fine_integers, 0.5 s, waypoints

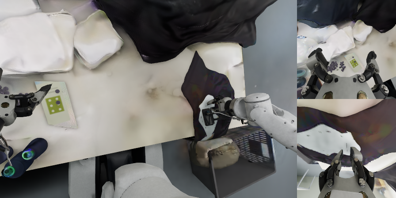R 273 -364 42, 0 0 -100, 95 30 0, 21. L 357 342 262, 78 -22 -59, -29 -96 -3, 120. Camera 309 192 717, -1 -33 -94, 0 -94 33
27250,-36386,4165,18584,25270,23,2093,35709,34238,26175,26743,-4103,13732,12020

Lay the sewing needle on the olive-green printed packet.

27249,-36571,3083,18318,25400,-37,1958,35709,34238,26175,26743,-4103,13732,12020
